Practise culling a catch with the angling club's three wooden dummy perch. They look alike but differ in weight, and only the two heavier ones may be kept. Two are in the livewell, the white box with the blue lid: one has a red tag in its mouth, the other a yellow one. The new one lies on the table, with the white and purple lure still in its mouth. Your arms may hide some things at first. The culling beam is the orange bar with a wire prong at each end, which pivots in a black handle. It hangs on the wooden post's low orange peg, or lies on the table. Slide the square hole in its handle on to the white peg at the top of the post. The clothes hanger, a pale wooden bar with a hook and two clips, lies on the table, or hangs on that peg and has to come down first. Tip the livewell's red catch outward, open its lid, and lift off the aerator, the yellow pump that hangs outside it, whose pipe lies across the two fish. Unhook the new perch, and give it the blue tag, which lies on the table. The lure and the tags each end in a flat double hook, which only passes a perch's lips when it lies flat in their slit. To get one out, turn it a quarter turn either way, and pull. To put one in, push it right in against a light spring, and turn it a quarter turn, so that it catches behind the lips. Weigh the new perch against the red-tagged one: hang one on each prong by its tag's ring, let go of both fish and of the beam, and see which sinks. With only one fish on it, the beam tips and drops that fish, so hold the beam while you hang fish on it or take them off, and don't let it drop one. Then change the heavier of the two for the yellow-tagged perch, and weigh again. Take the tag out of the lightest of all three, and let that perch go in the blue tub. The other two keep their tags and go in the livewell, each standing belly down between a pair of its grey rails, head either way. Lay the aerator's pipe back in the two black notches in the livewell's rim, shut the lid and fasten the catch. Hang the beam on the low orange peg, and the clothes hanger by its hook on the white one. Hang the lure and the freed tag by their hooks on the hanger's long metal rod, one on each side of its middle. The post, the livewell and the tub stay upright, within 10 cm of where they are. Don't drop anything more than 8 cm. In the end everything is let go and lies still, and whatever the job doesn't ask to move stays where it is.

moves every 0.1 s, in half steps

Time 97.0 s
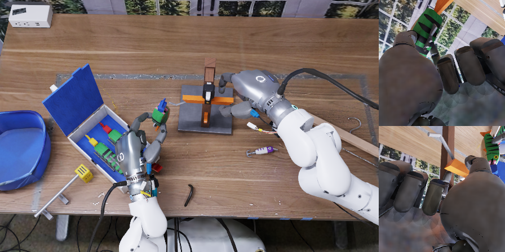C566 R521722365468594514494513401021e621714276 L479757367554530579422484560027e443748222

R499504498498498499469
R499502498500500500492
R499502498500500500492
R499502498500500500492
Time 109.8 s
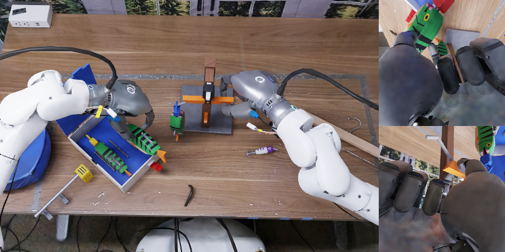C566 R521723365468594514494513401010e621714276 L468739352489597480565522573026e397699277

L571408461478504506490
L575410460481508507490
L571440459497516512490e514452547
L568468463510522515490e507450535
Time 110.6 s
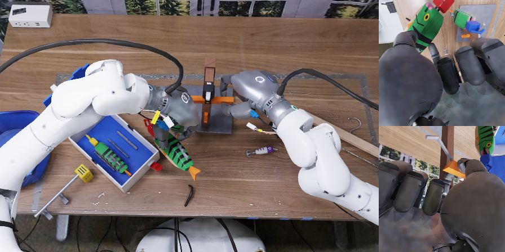C566 R521723365468594514494513401010e621714276 L492726339469595490574530560026e403690291

L543522470530528512490e497470510
L534528474529526514490
L537532473527526514490
L541530472528526512490
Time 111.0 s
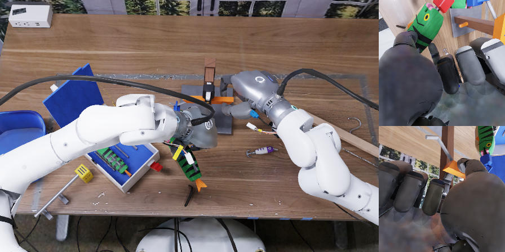C566 R521723365468594514494513401010e621714276 L499731335461591516581526552026e404688294

L539532471528526512490e511496513
L539532471528526512490e513494514
L537532473530526512490
L539532471528526512490
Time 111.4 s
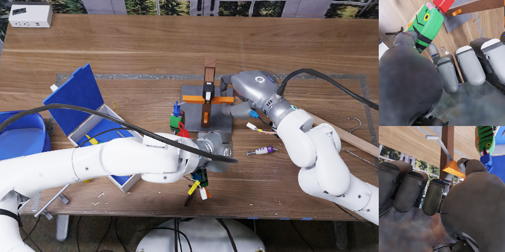C566 R521723365468594514494513401010e621714276 L506737331458581542587523543026e408690297

L538534469527526514490
L537534473528526512490e528514520
L537534473526526511490e528512518
L537532479528526510490
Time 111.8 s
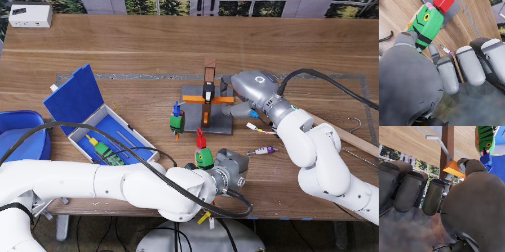C566 R521723365468594514494513401010e621714276 L513743328462566565592522532026e414694300

L538532481528526510490
L537532485529524508490
L539528492529524508490
L539528500528524505490e520520503
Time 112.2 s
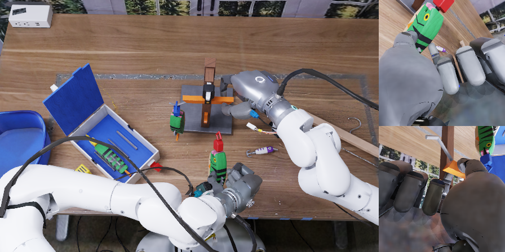C566 R521723365468594514494513401010e621714276 L521748327472547584596521521026e419701301

L542526507529524502490e511518499
L537522523531524500490
L538520527530524498490
L536516543528522495490
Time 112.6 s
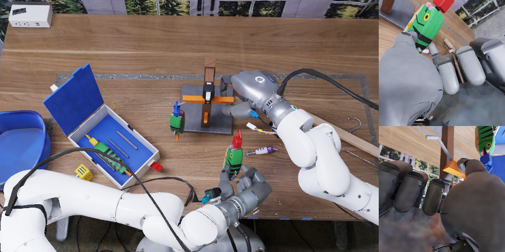C566 R521723365468594514494513401010e621714276 L531750332489526596599515508026e419704299

L535512553529520493490
L517510536516510496490
L515510535514510494490
L529500552522516489490
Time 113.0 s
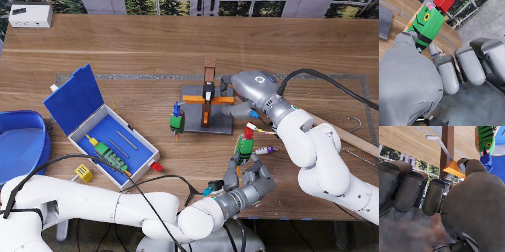C566 R521723365468594514494513401010e621714276 L537750341501511599600509498026e417706297

L518506548517510492490
L515508544514510494490
L520502541515512492490
L515504544514508494490
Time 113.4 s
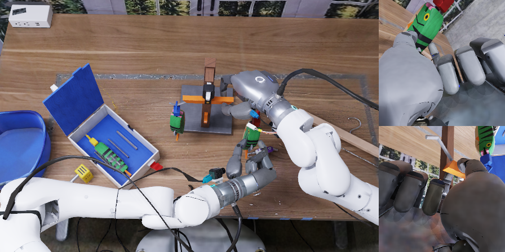C566 R521723365468594514494513401010e621714276 L542750350510500600599504490026e417706296

L511504534512506495490
L507502519507504498490
L500500515505504497490
L496498515507506496490
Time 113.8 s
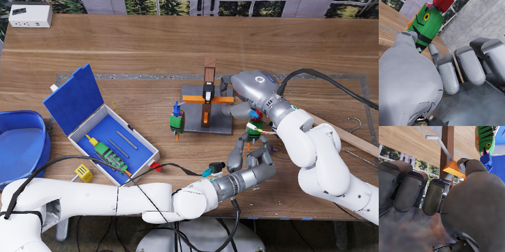C566 R521723365468594514494513401010e621714276 L543750353514494599599501486026e417707296

L488500520507504498490
L487502517504502499490
L491498516505504497490e491506489
L493496517507504496490e492506490
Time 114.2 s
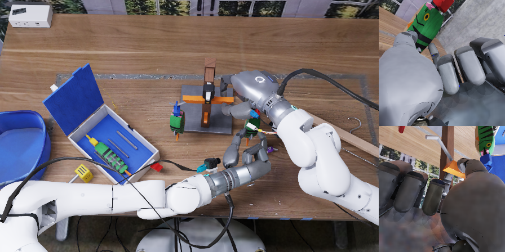C566 R521723365468594514494513401010e621714276 L541750356517490598599500483026e415707294

L490498520505502497490
L494498513
L496498507
L499496502
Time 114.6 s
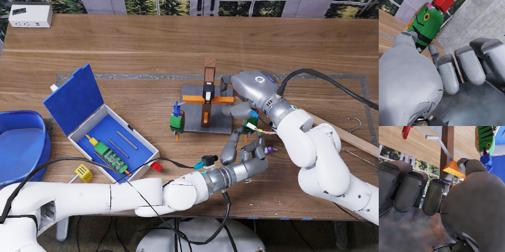C566 R521723365468594514494513401010e621714276 L541750358517489598598500483026e414707293

L499496502
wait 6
L487502501503502497490
L475506501504506495490
L471516500
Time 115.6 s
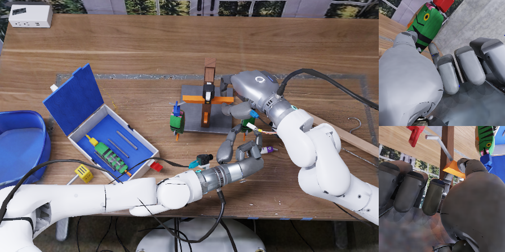C566 R521723365468594514494513401010e621714276 L538750358519486597598498480026e412707292

L478512498
L486504496
L488502497
L490504497
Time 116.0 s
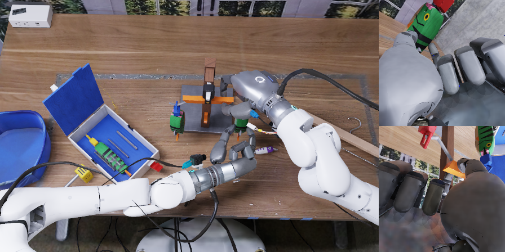C566 R521723365468594514494513401010e621714276 L534751359519486597598498480026e409706290

L490506497
L490510497
L488512499
L490512499
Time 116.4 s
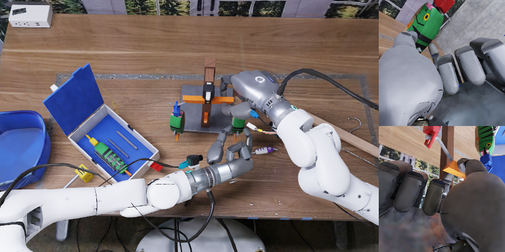C566 R521723365468594514494513401010e621714276 L532752359520486597598498480026e408706289

L492512498
L492512498
L492514498
L494512498
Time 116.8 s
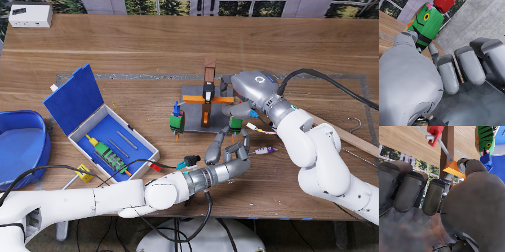C566 R521723365468594514494513401010e621714276 L531753359520486597598498480026e408706288

L499508498
L501506498
L501504498
L501504498
L501504498
L501504498
L501504498
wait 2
L501502498500500500522
L501502498500500500522
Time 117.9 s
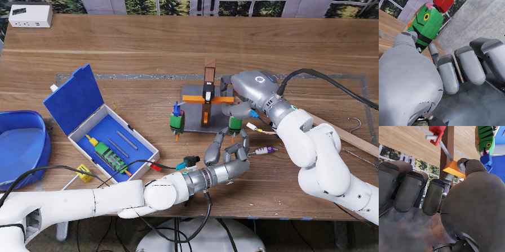C566 R521723365468594514494513401010e621714276 L531754359520486597598498480033e408706288

L500500500500500500518
hold
hold
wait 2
R500500500500500500523
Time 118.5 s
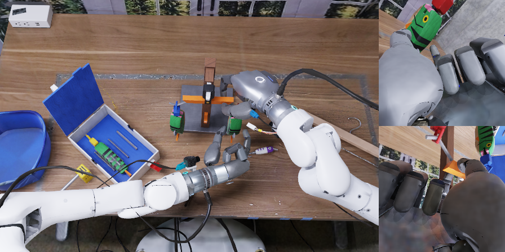C566 R521723365468594514494513401011e621714276 L531754358520486597598498480043e408706288

R500500500500500500523
R500500500500500500516
hold
hold
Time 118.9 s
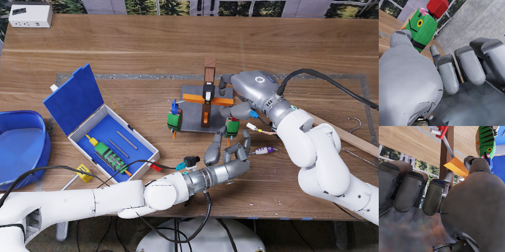C566 R521723365468594514494513401028e621714276 L531754358520486597598498480043e408706288

hold
hold
L497504481
L494506463
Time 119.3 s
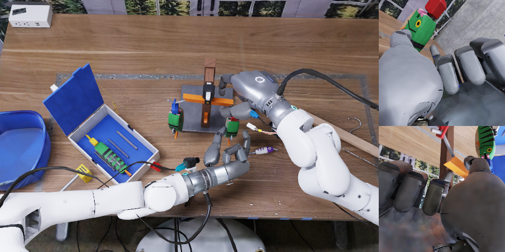C566 R521723365468594514494513401028e621714276 L530754357519486597598498480043e407706287

R504484499 L494508455
R509472496 L494508461
R511464499 L494504469
R506476500 L495504480
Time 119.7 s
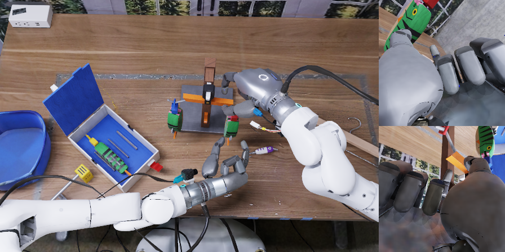C566 R523719364469594513494512401028e622713276 L529755350520486597598498480043e405707285

R504480499 L498504485
R503482497 L498502485
R504478499 L497504482
R504480499 L497502482
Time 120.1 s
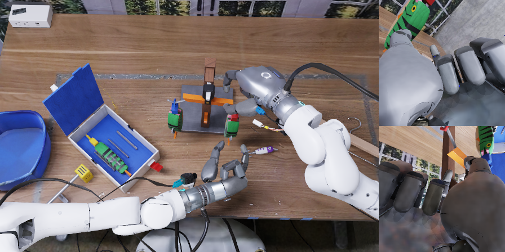C566 R524716364469594513494512401028e622711277 L529755348520486597598498480043e404707283

R504480499 L497504482
R504480499 L497502482
R502484499 L497502489
R502490501 L498502493
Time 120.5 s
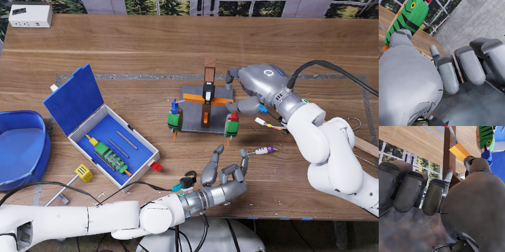C566 R524714364469594514494512401028e623711277 L528756345520486597598498480043e404707282

R500496500
hold
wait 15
R498514499501500513500
R496530501502500523500
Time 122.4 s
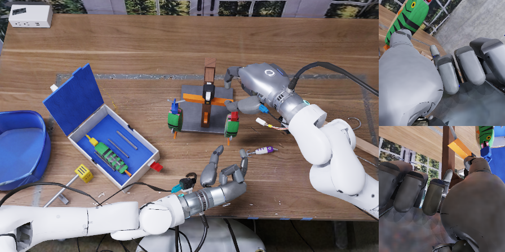C566 R523714364463592516494515401028e623712275 L528756345520486597598498480043e404707282

R500536500498502516500
R500534500497502510500
R495524503500502508500
R495530503498502508500
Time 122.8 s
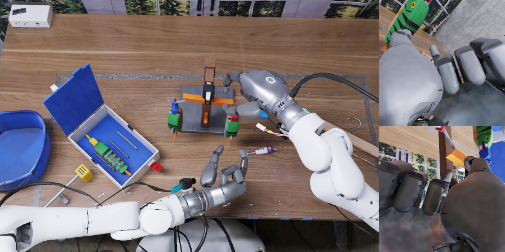C566 R523719364456589516492514401028e622718268 L528756345520486597598498480043e404707282

R496522501
R498518501
R495516503
R493518502
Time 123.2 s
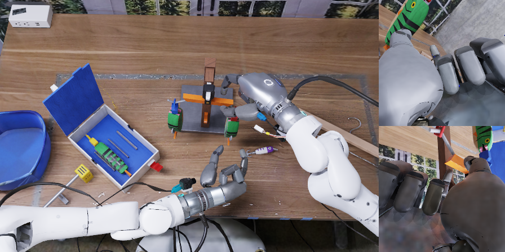C566 R522722365455588516492514401028e622720267 L528756345520486597598498480043e404707282

R493520502
R496514501
R498510501
R498508501
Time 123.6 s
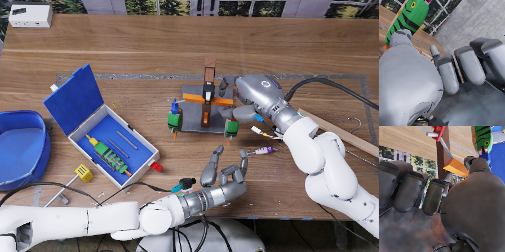C566 R521723365455588516492514401028e621720267 L528756345520486597598498480043e404707282

R499506502499500502471
R499504502499500502471
R502504501500502500492
R502504501500502500492
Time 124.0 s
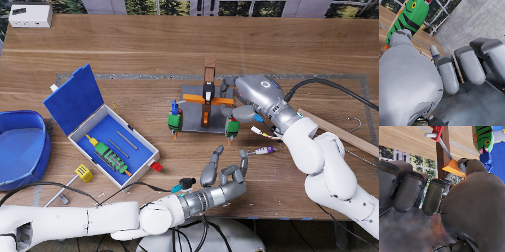C566 R521724365455588516492514401011e621721267 L528756345520486597598498480043e404707282

R502504501498500499492
R502504501
R502504501
R501504502
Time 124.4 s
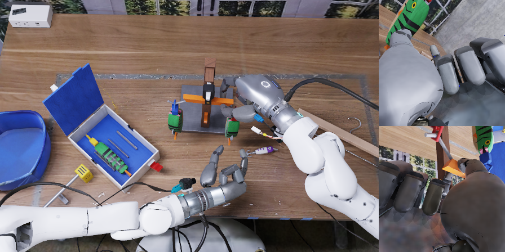C566 R521724365455588516492514401010e621721267 L528756345520486597598498480043e404707282

R501504502
R502504501
R502504501
hold
R500504500
R500504500
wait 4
L504506524499492502500
L505512543499486504500
L506506539501488502500
L503502534501492502500
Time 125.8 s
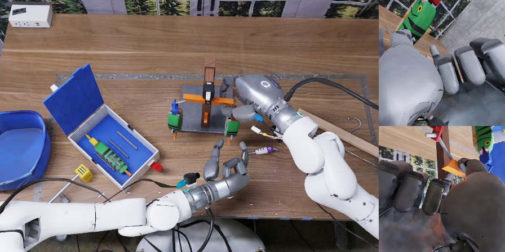C566 R521724365455588516492514401010e621721267 L529758351513487598599500487043e407709285

L504504532
L504500532500496500500
L501498525502496501500
L503496519
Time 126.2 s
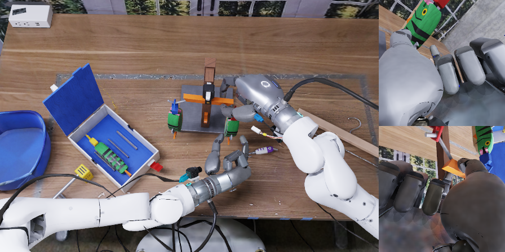C566 R521724365455588516492514401010e621721267 L529758355510487599599500489043e409710287

L503498519
L502496521
L503494519
L502494517
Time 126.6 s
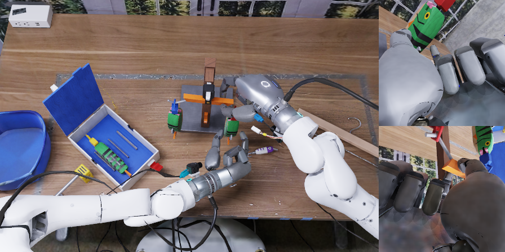C566 R521724365455588516492513401010e621721267 L529758359510487599599501490043e410710288

L503494513
L503496511
L502496507500500500460
L503496505500500500460
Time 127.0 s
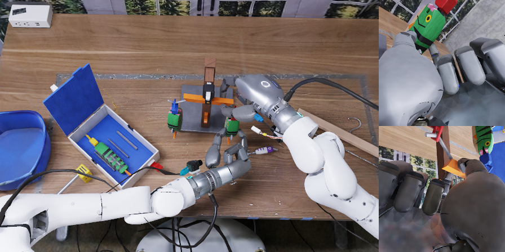C566 R521724365455588516492513401010e621721267 L529758360510487599599501490028e410709288

L501496502500500500475
L501496502500500500475
L501496502500500500475
L501496502
L503496503
L503496503
L501496502
L501496504
L501496502
L501496502
L501496502
L501496502
L501496502
L501496502
L501496502
L501496502
hold
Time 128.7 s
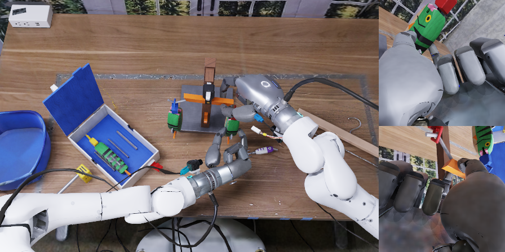C566 R521724365455588516492513401010e621721267 L529758360510487599600501490028e410709289

hold
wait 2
L510494501
L519486499
L530482498
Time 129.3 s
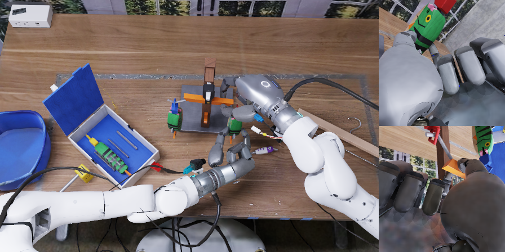C566 R521724365455588515492513401010e621721267 L532756360510487599599501490028e412710290

L538484498
L542498482
L539508469
L516514457484492500490
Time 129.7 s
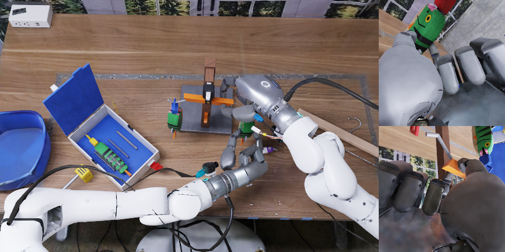C566 R521724365455588515492513401010e621721267 L539756356509489599600501491028e417712292

L497510449468486502490
L492494454466486501490
L489486464468486502490
L485486473468484502490
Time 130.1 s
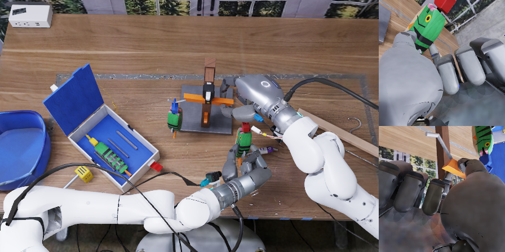C566 R521724365455588515492513401010e621721267 L537758348497514599600502502028e417711293

L487484474466484501490
L491484473466484501490
L490482475468484502490
L488484476468484502490
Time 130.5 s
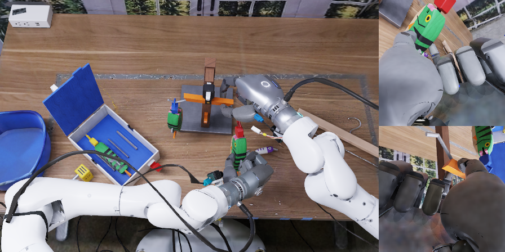C566 R521724365455588515492513401010e621721267 L534757341485539591599506513028e420708297

L488486476468484502490
L487488478468484502490e515494512
L485488477466484501490e513496512
L483490479466482501490
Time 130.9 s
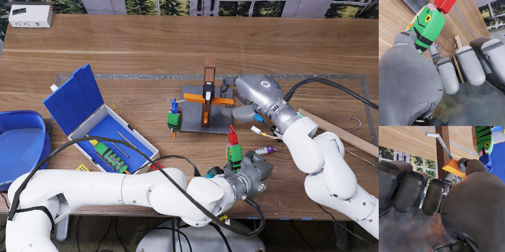C566 R521724365455588515492513401010e621721267 L531756335475560576597512522028e422706300

L481492478466480501490
L479492478466480501490
L477490479468482502490
L470488479469482500490
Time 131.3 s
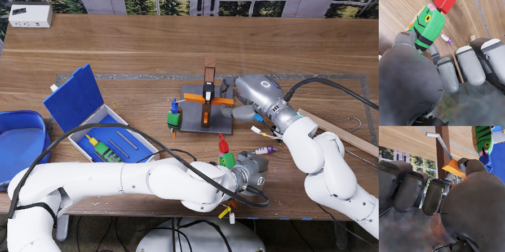C566 R521724365455588515492513401010e621721267 L527754328466576555593520530028e422704301

L465488478467480499490
L445484481469478498490e456466488
L436480483474478495490e438460477
L451484491485486496490
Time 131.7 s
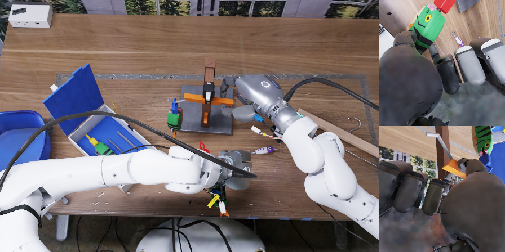C566 R521724365455588515492513401010e621721267 L517751324462586533589525538028e414698298

L452484493498492493490
L441480496507492489490
L428480497509490490490
L454486496506494493490
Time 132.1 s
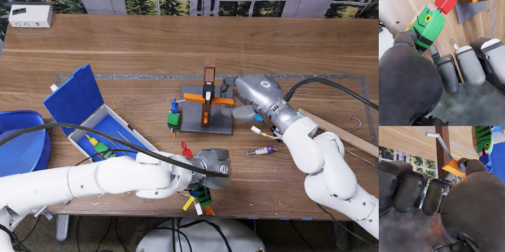C566 R521724365455588515492513401010e621721267 L505747324466588534588518544028e401693287

L454486502512498493490
L443482505520498489490
L429480508524496490490
L432482506522498489490
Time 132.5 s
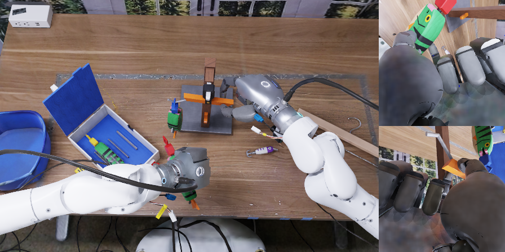C566 R521724365455588515492513401010e621721267 L494743325472585545588504547028e390685270

L433484509519496493490
L453494504512496495490
L448486507517498490490e497564375
L426488521518494486490e509624355
